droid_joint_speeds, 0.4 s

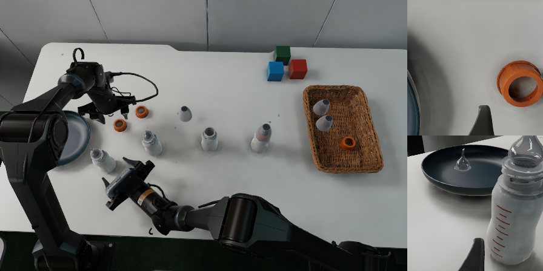R joints 77 150 -90 36 -44 -24, 233 278 65, 59 76 -27, 79 -62 -1, 73. L joints 1 122 -84 1 54 -16, 408 316 65, 0 1 -100, 26 -97 -1, 63. Camera -4 1 858, 41 4 -91, 4 -100 -2

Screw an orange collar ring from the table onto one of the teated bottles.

[-0.05, 0.40, -0.68, 0.12, 0.24, -0.22, 0.24, 0.00, 0.18, 0.06, 0.00, -0.23, -0.01, 0.43]
